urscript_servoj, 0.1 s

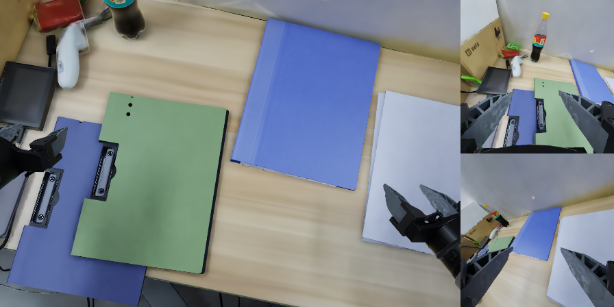R joints -130 -55 110 -113 58 29 22, 362 -276 144, 77 45 -45, 20 -84 -49, 82. L joints 135 -32 -113 -128 -81 31 18, 383 291 188, 74 -19 -65, -6 -97 23, 80. Camera 142 -22 874, 33 3 -94, 10 -100 0
servoj([-2.2621, -0.9637, 1.9260, -1.9658, 1.0082, 0.4987, 0.3754]) # right
rq_move(2) # right
servoj([2.3543, -0.5640, -1.9750, -2.2391, -1.4117, 0.5460, 0.3194]) # left
rq_move(9) # left

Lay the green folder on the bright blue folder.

servoj([-1.9905, -0.9155, 1.7979, -1.7658, 1.1340, 0.6658, 0.3488]) # right
rq_move(18) # right
servoj([2.0258, -0.5078, -1.5288, -2.1643, -1.4618, 0.5365, 0.5421]) # left
rq_move(94) # left
